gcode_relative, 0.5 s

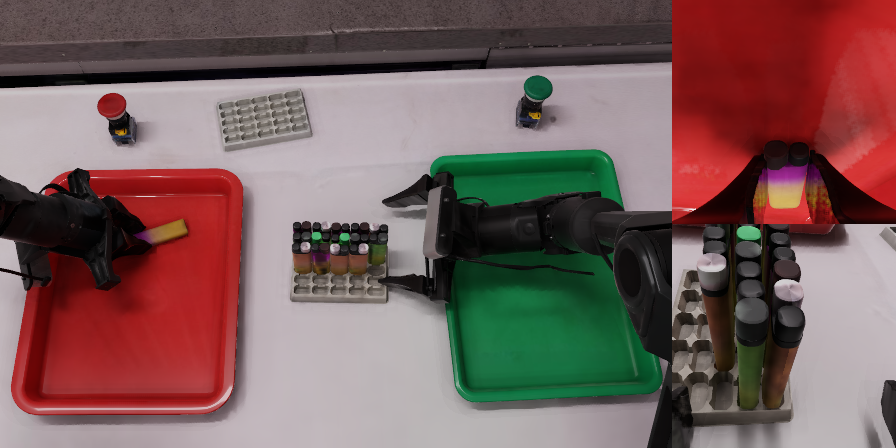R 373 -90 27, 19 83 -52, 98 -14 12, 100. L 399 232 20, 16 -50 -85, 96 29 0, 22. Camera -2 0 871, 43 -2 -90, -6 -100 0

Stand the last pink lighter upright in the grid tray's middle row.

T1 G91 G1 X0.0 Y0.0 Z-0.6 A0.0 B0.0 C0.0 S99.8
T2 G91 G1 X-7.0 Y-21.6 Z33.3 A12.8 B-3.4 C-14.3 S10.9
